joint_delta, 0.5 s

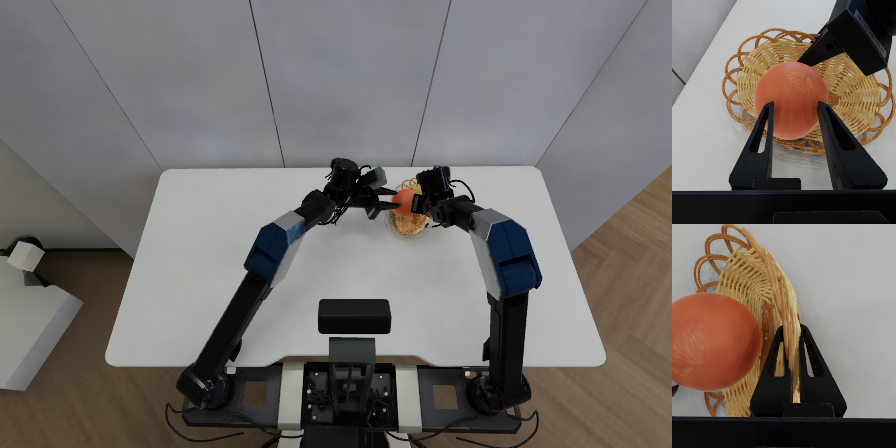R joints 18 122 -82 14 -12 24, 470 -216 58, 62 -3 -78, -16 -98 -8, 10. L joints -34 153 -126 0 -42 19, 467 -121 85, 18 -92 -35, -98 -18 -2, 38. Camera -118 13 925, 52 2 -86, 2 -100 -2

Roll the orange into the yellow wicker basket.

R408468687265714566490 L494483535497502497499
